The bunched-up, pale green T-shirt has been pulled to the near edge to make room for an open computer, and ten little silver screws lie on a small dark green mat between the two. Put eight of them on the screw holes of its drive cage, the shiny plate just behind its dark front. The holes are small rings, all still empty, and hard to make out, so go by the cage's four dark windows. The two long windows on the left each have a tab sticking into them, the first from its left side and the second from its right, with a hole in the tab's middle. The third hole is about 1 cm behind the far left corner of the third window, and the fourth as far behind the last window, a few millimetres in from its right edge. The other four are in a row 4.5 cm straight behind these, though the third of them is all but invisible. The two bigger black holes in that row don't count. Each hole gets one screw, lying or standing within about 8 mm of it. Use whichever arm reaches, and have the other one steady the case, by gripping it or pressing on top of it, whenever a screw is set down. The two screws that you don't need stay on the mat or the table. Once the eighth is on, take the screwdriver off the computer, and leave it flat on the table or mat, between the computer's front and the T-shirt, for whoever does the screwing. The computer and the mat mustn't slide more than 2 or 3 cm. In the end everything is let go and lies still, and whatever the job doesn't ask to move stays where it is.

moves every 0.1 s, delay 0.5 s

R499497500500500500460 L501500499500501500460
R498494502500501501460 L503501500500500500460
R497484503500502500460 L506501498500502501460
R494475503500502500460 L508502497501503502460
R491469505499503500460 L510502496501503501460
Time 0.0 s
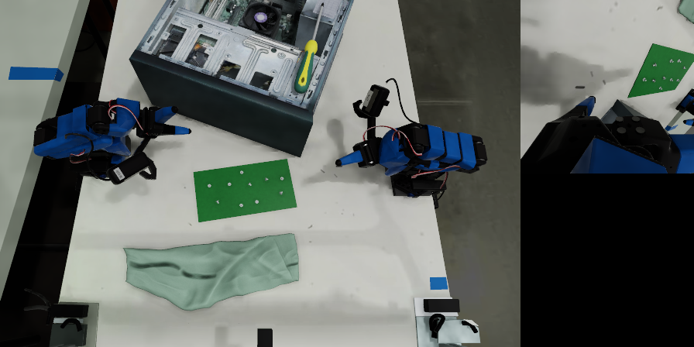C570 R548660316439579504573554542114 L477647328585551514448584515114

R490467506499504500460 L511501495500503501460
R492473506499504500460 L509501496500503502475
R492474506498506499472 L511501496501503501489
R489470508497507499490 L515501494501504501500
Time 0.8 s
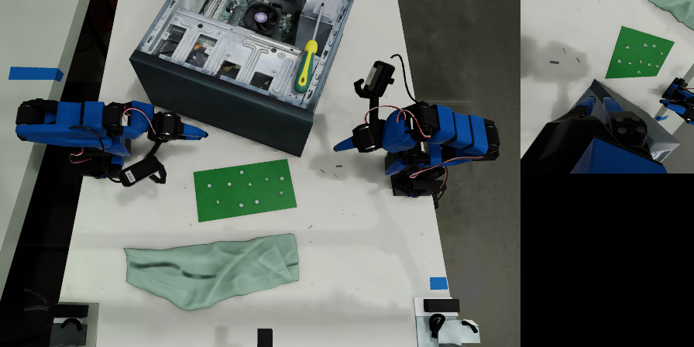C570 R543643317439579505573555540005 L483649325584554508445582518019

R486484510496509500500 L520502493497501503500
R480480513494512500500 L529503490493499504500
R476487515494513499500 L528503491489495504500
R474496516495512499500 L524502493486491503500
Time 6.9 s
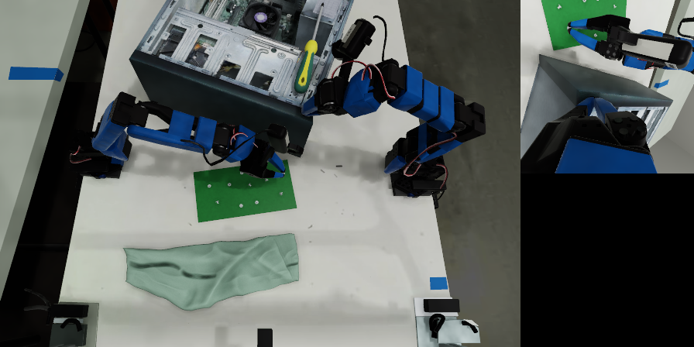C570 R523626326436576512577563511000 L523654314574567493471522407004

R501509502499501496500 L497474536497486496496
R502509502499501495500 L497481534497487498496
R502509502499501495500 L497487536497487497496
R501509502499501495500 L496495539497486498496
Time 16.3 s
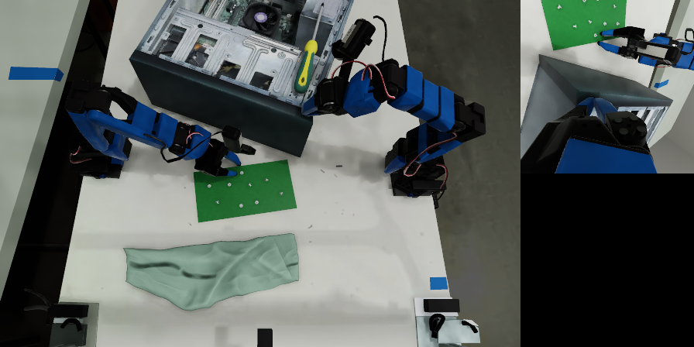C570 R523626326436576512577563511000 L499666317562578495470518406016

R502509502499501495500 L504503499500501501500
R502509502499501495500 L508507497
R501508502499501496500 L506507498
R501508502499501496500 L502504500
R501509502499501496500 L500503500500500500483
R501509502499501496500 L499503500500500501483
R502509502499501495500 L498503501500500502492
R502509503499501495500 L498503501
R501509502499501496500 L498503501
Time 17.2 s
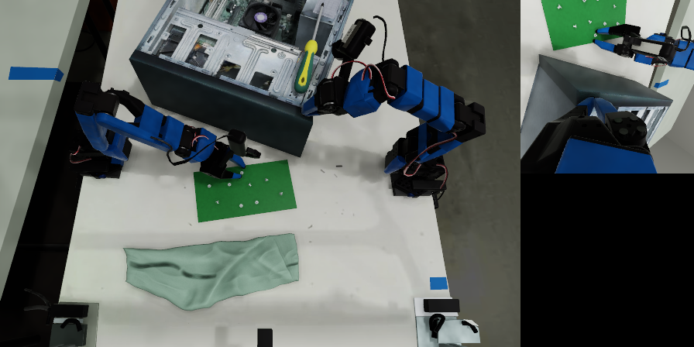C570 R523626326436576512577563511000 L501668317562578494469518407016

R501509502499501496500 L498503500
R502510502499501495500 L498498501
R502509502499501495500 L499492501500500500497
R502509502499501495500 L500479501500499497497
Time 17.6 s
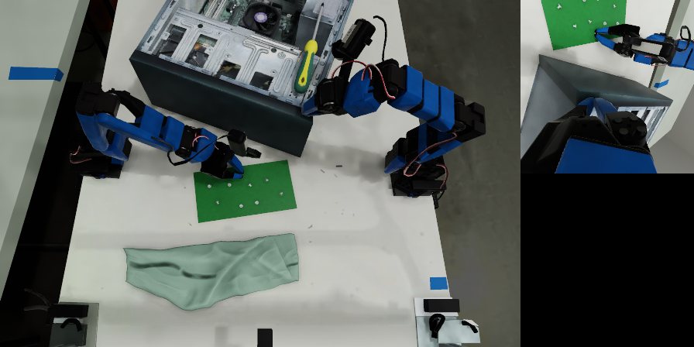C570 R523626326436576512577563511000 L502668317563577494469519407004

R502509502499501495500 L501468502499499495497
R501509502499501496500 L502456507498496493497
R501509502499501496500 L503448510498494491497
R502509502499501495500 L507442518497490488497
R502509502499501495500 L507444523496488488497
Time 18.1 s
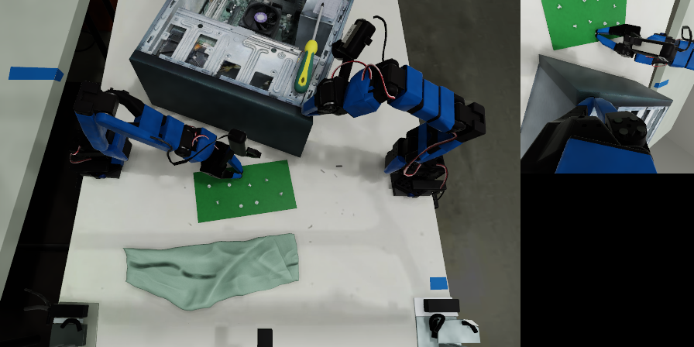C570 R523626326436576512577563511000 L502666317563578494469519407004

R502509502499501495500 L509448529496484491497
R502509502499501495500 L510453534495483493497
R501508502499501496500 L510466535496483495497
R501509503499501496500 L509477533496484498497
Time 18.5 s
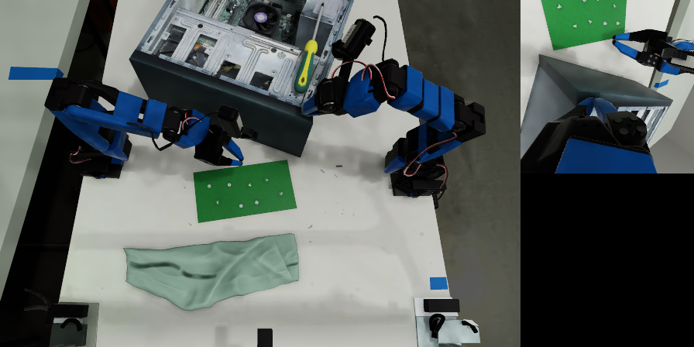C570 R523626326436576512577563511000 L502648318569572496473520406004

R501509502499501496500 L506485525496488499497
R501509502499501495500 L507491527497488498497
R502509502499501495500 L508496532496486498497
R501508502499501496500 L507498530497488498497
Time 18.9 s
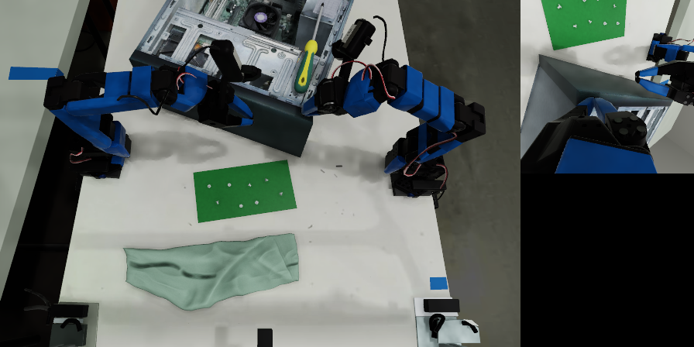C570 R523626326436576512577563511000 L506628330577563507495517402004

R501508502499501496500 L505502523498491499497
R501509502499501496500 L504506519498492499497
R501509502499501496500 L502507517498493499497
R502509502499501495500 L502504514499495499497
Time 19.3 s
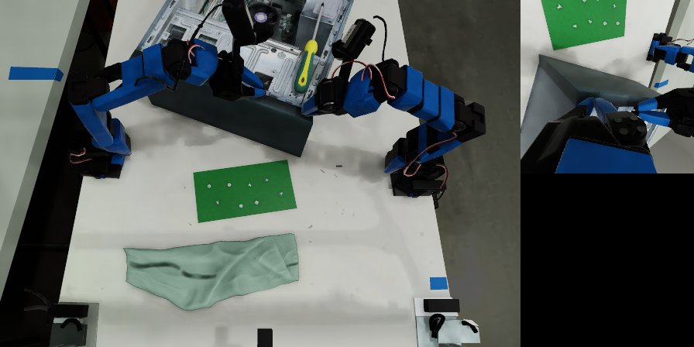C570 R523626326436576512577563511000 L510623341576563518513512402004

R502509502499501495500 L502501513499495498497
R501509502499501495500 L501501510499496498497
R501509502499501496500 L500499508500497498497
R501508502499501496500 L500500507500497498497
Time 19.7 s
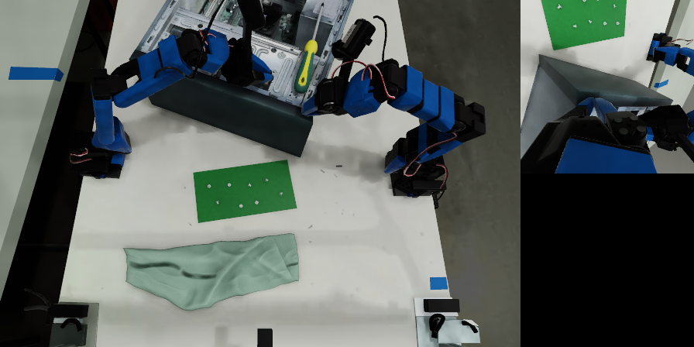C570 R523626326436576512577563511000 L512626349573564524523510403004

R502509502499501495500 L500501508500497498497
R501509502499501496500 L500503509499497499497
R501509502499501496500 L500505508499497500497
R502509502499501495500 L500501506
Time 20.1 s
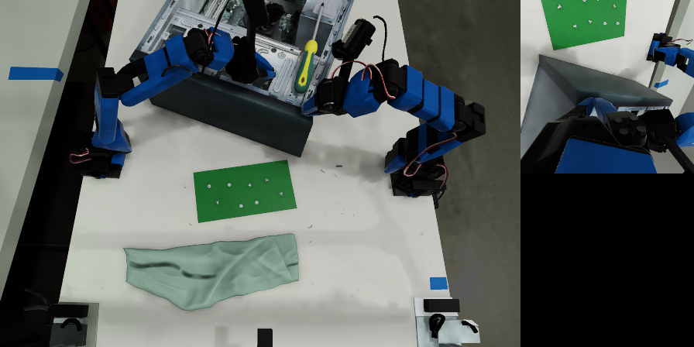C570 R523626326436576512577563511000 L513629353572565526526509404004

R502509503499501495500 L499498505
R501509502499501496500 L498498505
R501509502499501496500 L498497504
R502509502499501495500 L499497504
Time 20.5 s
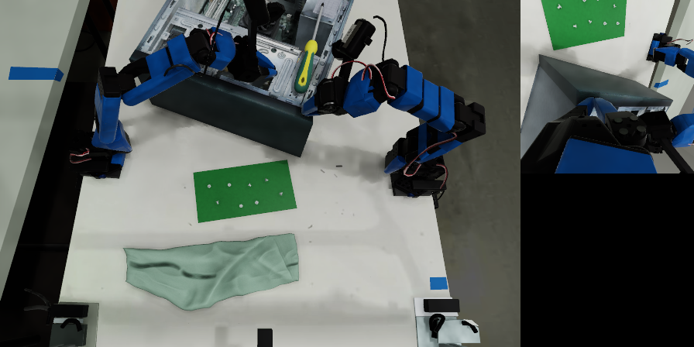C570 R523626326436576512577563511000 L514630354572564527528509404004

R502509502499501495500 L499497504
R502509502499501495500 L499498503
R502509502499501495500 L499498502
R501508502499501496500
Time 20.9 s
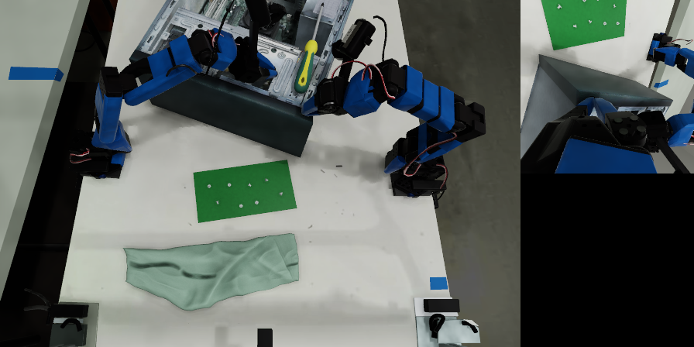C570 R523626326436576512577563511000 L514631355571565527528509404004

R501509502499501496500
R501509502499501496500
R501509502499501495500
R502509502499501495500
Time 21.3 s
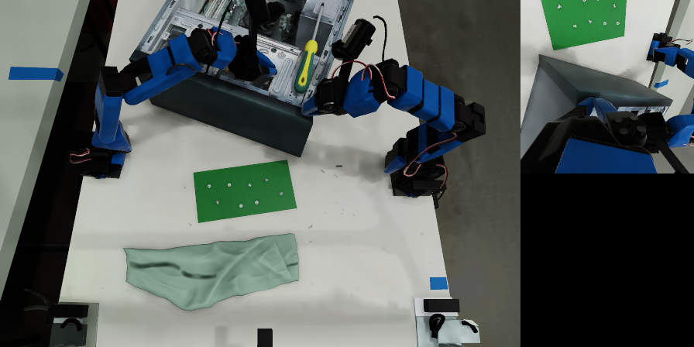C570 R523626326436576512577563511000 L514630356572564528530508405004

R502509502499501496500
R501509502499501496500 L500503500
R501509502499501495500 L500506501
R502509502499501495500 L499505500
R502509502499501495500 L499503500
R501509502499501496500 L499502500500500500514
R501509502499501496500 L499502500500500501514
R502509502499501495500 L500502500499500501511
R502509502499501495500
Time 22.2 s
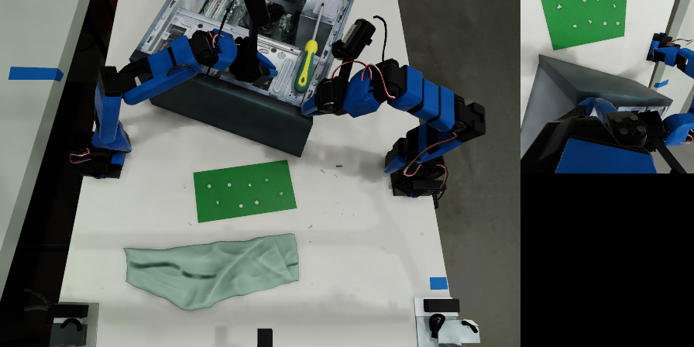C570 R523626326436576512577563511000 L514632356572564528530508405004

R502509502499501495500
R501509502499501495500
R501509502499501496500
R501508502499501496500 L500497500
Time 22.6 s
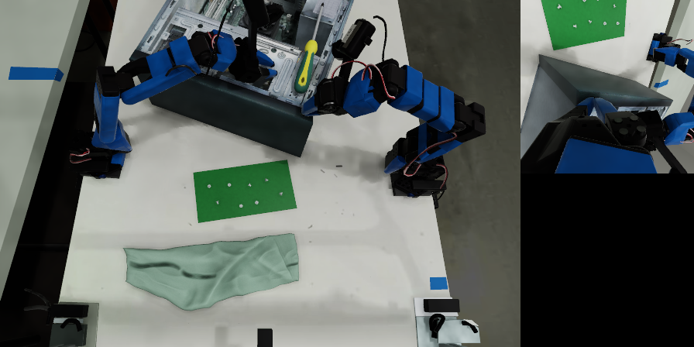C570 R523626326436576512577563511000 L514632356572563528530508405015

R502509502499501495500 L500494500
R501509502499501496500 L495489492500502500500
R501508503499501496500 L492484483500504500500
R502509503499501495500 L488485473501508501500
R501509502499501496500 L487492466501511503500
R501509502499501496500 L487495468502511502500
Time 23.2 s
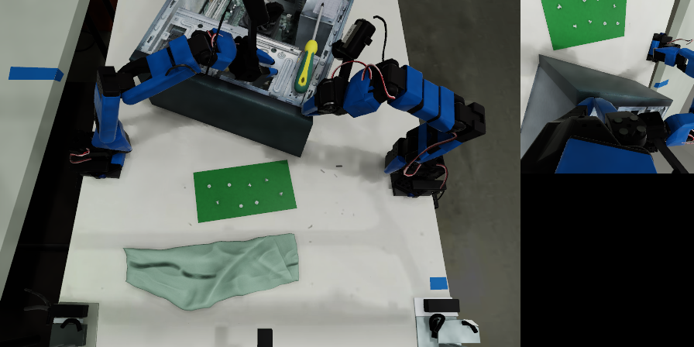C570 R523626326436576512577563511000 L514631356573562529530508405016

R502509502499501495500 L487501468502512502500
R502509502499501495500 L487506465503514502500
R501509502499501495500 L488506467503514501500
R501509502499501496500 L488510469503514501500
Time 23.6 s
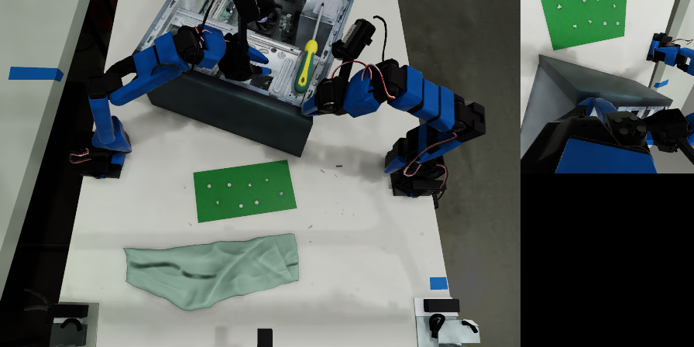C570 R523626326436576512577563511000 L510625350574562525526508404016

R501508502499501496500 L487515468503515501500
R502509502499501495500 L489515472503514502500
R502509502499501495500 L490517474503513503500
R501508502499501496500 L489522473503514503500
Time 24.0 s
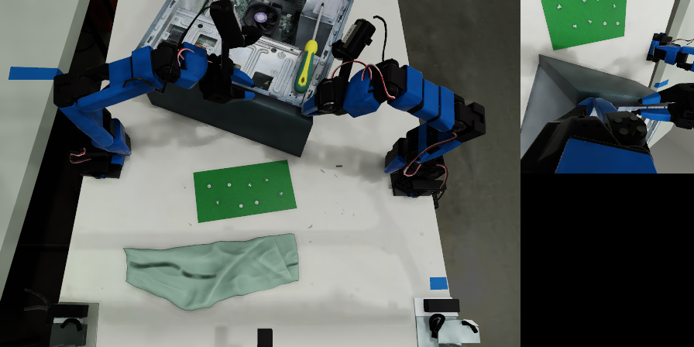C570 R523626326436576512577563511000 L505625337576564515510511401016

R501508503499501496500 L490521475503513503500
R501508502499501496500 L491523478503512505500
R501509502499501496500 L492528479504513507500
R501508503499501496500 L492528481504512507500
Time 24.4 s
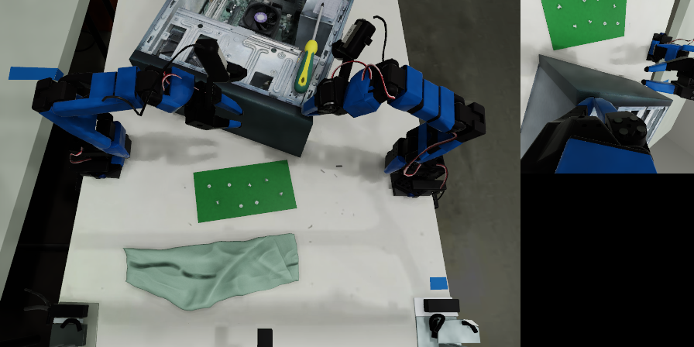C570 R523626326436576512577563511000 L500630326576565503492515401016

R502509502499501495500 L493530485504509508500
R502509502499501495500 L494535487504508510500
R501508502499501496500 L494534489504508510500
R501508503499501496500 L495523492503506506500
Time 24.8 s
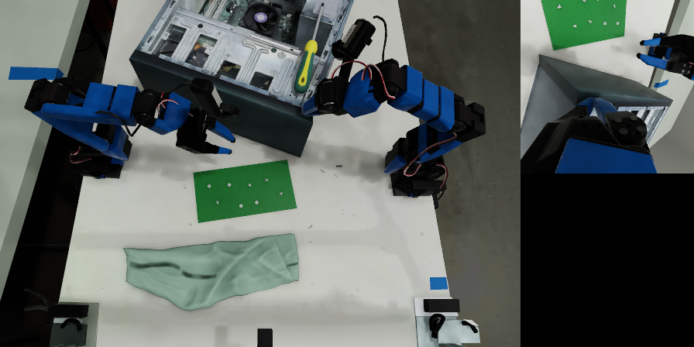C570 R523626326436576512577563511000 L496639317572569493475517405016

R501509502499501496500 L497519496502503505500
R501509502499501496500 L498519497502502504500
R502509502499501495500 L498518498502502504500
R502509502499501495500 L498515498501502504500
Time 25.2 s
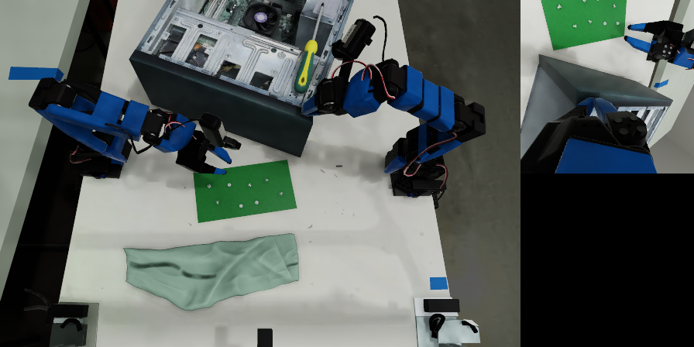C570 R523626326436576512577563511000 L495651311564576489462518409016

R501509502499501496500 L498512497501502503500
R501509502499501496500 L498510497501502502500
R502509502499501495500 L498507497
R502509502499501495500 L498506498
